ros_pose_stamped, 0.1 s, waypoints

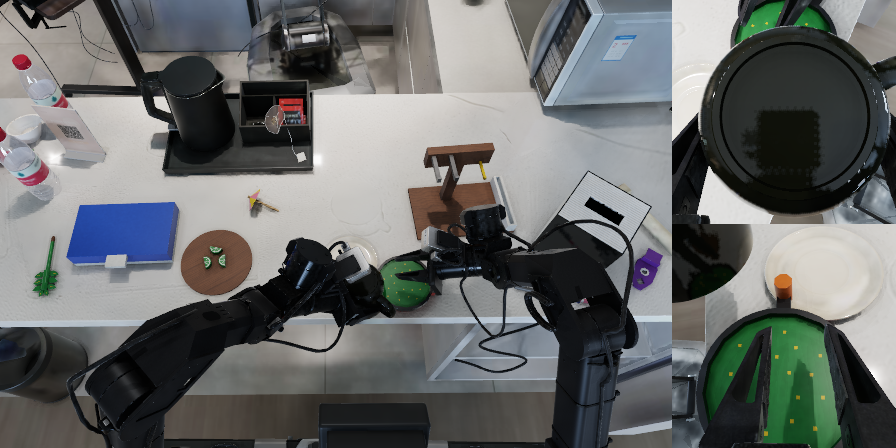R 371 -96 68, 9 88 -46, 99 -13 -6, 31. L 308 -14 122, 35 -70 -62, -90 -44 -1, 83. Camera 2 28 918, 48 1 -88, 1 -100 0
right_pose: {position: {x: 0.3710, y: -0.0957, z: 0.0681}, orientation: {x: -0.653, y: -0.551, z: -0.373, w: 0.361}}
right_gripper: {position: 0.0312}
left_pose: {position: {x: 0.3081, y: -0.0142, z: 0.1225}, orientation: {x: 0.762, y: -0.480, z: 0.372, w: 0.225}}
left_gripper: {position: 0.0832}

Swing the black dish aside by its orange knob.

right_pose: {position: {x: 0.3661, y: -0.0715, z: 0.0539}, orientation: {x: -0.659, y: -0.542, z: -0.381, w: 0.356}}
right_gripper: {position: 0.0300}
left_pose: {position: {x: 0.2967, y: -0.0125, z: 0.1266}, orientation: {x: 0.764, y: -0.478, z: 0.372, w: 0.223}}
left_gripper: {position: 0.0424}
